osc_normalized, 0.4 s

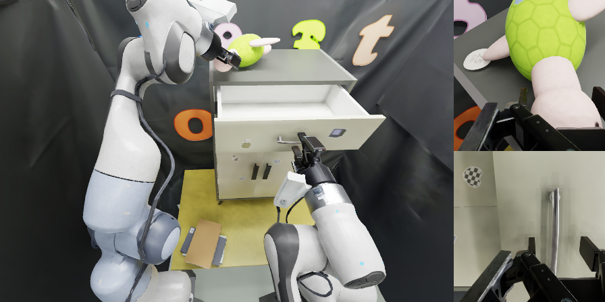R 310 -176 947, 100 0 2, -2 0 100, 55. L 581 21 1087, 65 -52 -56, -68 -73 -11, 74. Camera -55 67 1309, 68 -4 -73, -6 -100 1

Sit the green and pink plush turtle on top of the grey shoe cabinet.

[-0.229, -0.149, 0.047, -0.041, 0.330, 0.112, -0.46, -0.114, 0.084, 0.105, -0.069, -0.025, 0.021, -0.68]
